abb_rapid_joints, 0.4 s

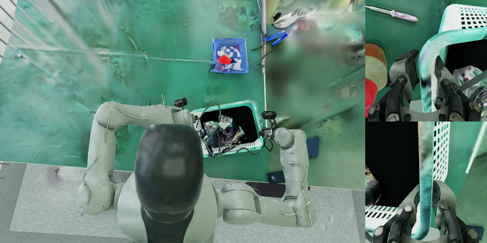R joints -101 -24 107 -96 -13 -10 68, 372 -469 157, 34 24 -91, 16 -97 -19, 18. L joints -11 -85 28 -88 -100 40 21, 421 -79 161, 32 -25 -91, 25 -91 34, 24. Camera 41 -39 1330, 30 1 -95, 6 -100 1
T_ROB_R: MoveAbsJ [-101.2,-23.8,106.9,-95.7,-13.2,-9.7,67.6], vmax, fine, tool0;
T_ROB_R: g_MoveTo 17.5;
T_ROB_L: MoveAbsJ [-10.9,-84.7,27.9,-88.3,-100.2,40.3,21.0], vmax, fine, tool0;
T_ROB_L: g_MoveTo 23.9;

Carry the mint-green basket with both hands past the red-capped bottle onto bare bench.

T_ROB_R: MoveAbsJ [-69.4,-21.3,81.7,-95.2,-11.8,0.2,73.0], vmax, fine, tool0;
T_ROB_R: g_MoveTo 0.0;
T_ROB_L: MoveAbsJ [-18.9,-78.1,29.6,-85.5,-93.1,41.1,5.6], vmax, fine, tool0;
T_ROB_L: g_MoveTo 0.0;
